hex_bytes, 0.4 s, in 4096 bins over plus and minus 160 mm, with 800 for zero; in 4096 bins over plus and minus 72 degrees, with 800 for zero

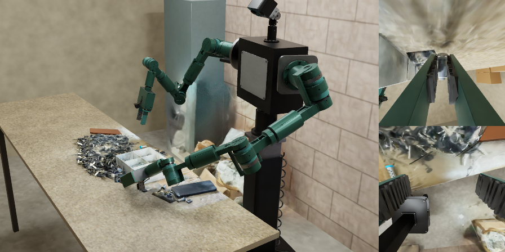R -254 755 2163, -23 96 -13, -34 4 94, 80. L -253 829 1600, -59 57 57, -71 -1 -71, 11. Camera 862, 0 34 94, 100 0 0

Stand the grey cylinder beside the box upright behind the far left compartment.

80080080080080080000084380A834800800800EB5
